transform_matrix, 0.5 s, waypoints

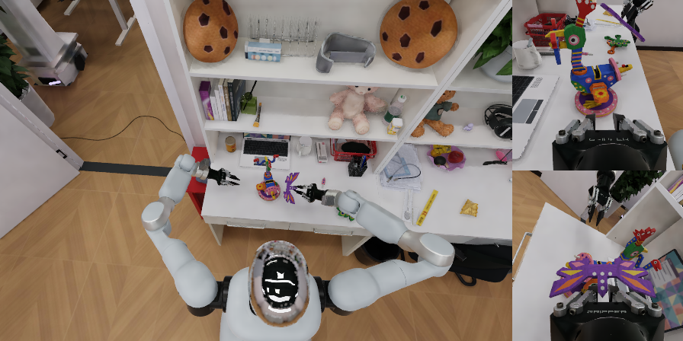R 516 -138 204, 49 71 -51, 80 -13 59, 16. L 585 153 141, -1 -83 -55, -100 1 1, 28. Camera -86 42 1442, 49 1 -87, 0 -100 -1
right matrix: -0.352 0.798 0.488 0.516 0.693 -0.128 0.710 -0.138 0.629 0.588 -0.508 0.204; gripper: 0.016
left matrix: 0.002 -1.000 -0.013 0.585 -0.551 0.010 -0.834 0.153 0.834 0.009 -0.551 0.141; gripper: 0.028

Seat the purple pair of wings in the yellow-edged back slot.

right matrix: -0.640 0.671 0.374 0.515 0.642 0.200 0.740 -0.117 0.422 0.714 -0.559 0.228; gripper: 0.000
left matrix: 0.002 -1.000 -0.013 0.585 -0.551 0.010 -0.835 0.153 0.835 0.009 -0.551 0.141
